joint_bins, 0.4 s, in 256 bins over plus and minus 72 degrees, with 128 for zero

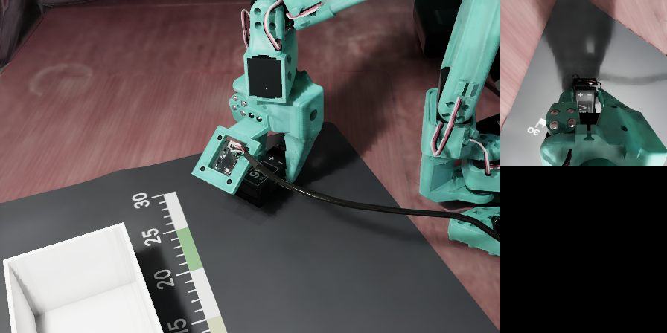R joints 9 -8 34 64 -25, 169 -33 30, -1 -1 -100, -80 60 0, 28. Camera 133 395 370, 10 -78 -62, -99 -8 -7

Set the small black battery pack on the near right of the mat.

130 131 132 120 127 23
